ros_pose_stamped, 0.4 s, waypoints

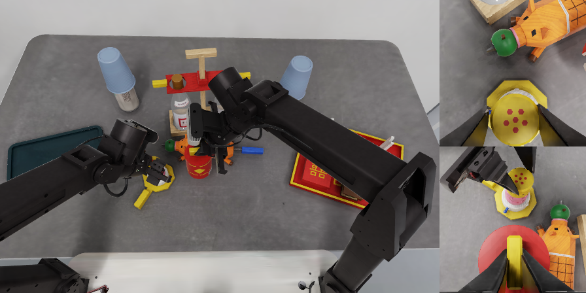R 289 17 164, -5 56 -83, 100 9 0, 12. L 290 138 87, 41 -23 -88, -49 -87 0, 43. Camera -2 -12 747, 46 -3 -89, -1 -100 3
right_pose: {position: {x: 0.2894, y: 0.0173, z: 0.1640}, orientation: {x: -0.645, y: -0.706, z: -0.199, w: 0.216}}
right_gripper: {position: 0.0119}
left_pose: {position: {x: 0.2896, y: 0.1384, z: 0.0872}, orientation: {x: 0.939, y: -0.243, z: 0.236, w: 0.062}}
left_gripper: {position: 0.0425}

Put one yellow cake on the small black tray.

right_pose: {position: {x: 0.2896, y: 0.0173, z: 0.1640}, orientation: {x: -0.645, y: -0.706, z: -0.198, w: 0.216}}
right_gripper: {position: 0.0000}
left_pose: {position: {x: 0.2908, y: 0.1492, z: 0.0951}, orientation: {x: 0.941, y: -0.244, z: 0.229, w: 0.058}}
left_gripper: {position: 0.0000}
